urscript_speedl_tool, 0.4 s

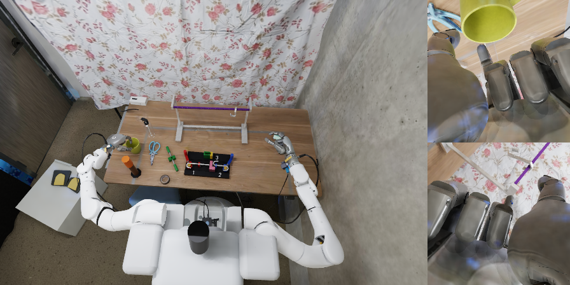R 307 1072 667, -84 28 46, -53 -30 -79, 43, tips -65 -135 237, -61 -188 238, -29 -143 139, -8 -144 135, 11 -149 126. L -536 1278 732, 19 97 18, -12 -16 98, 27, tips -64 148 220, -63 185 221, -33 154 124, -12 156 120, 8 162 113. Camera 1420, 0 86 51, 100 0 0

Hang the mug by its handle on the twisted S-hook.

speedl(in_tool([0.000, 0.000, 0.000, 0.00, 0.00, 0.00]), a=5) # right
rq_move(135) # right
set_thumb([0.000, 0.000, 0.000]) # right
set_index([0.000, 0.000, 0.000]) # right
set_middle([0.000, 0.000, 0.000]) # right
set_ring([0.000, 0.000, 0.000]) # right
set_little([0.000, 0.000, 0.000]) # right
speedl(in_tool([0.019, -0.001, 0.016, 0.06, -0.08, -0.15]), a=5) # left
rq_move(174) # left
set_thumb([0.000, 0.000, 0.000]) # left
set_index([0.000, 0.000, 0.000]) # left
set_middle([0.000, 0.000, 0.000]) # left
set_ring([0.000, 0.000, 0.000]) # left
set_little([0.000, 0.000, 0.000]) # left
